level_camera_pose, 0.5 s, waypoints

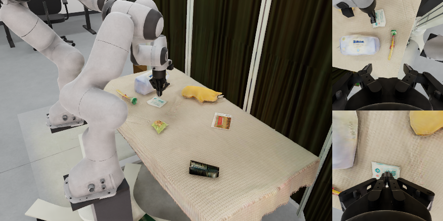R -40 723 1334, 0 100 0, 85 0 -53, 2. L -246 493 1427, 0 100 0, -71 0 -71, 85. Camera 777, 0 53 85, 100 0 0
R490681583500600500585500447002 L438623607500600500429500429085

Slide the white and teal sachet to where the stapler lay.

R490682584500600499584499445000
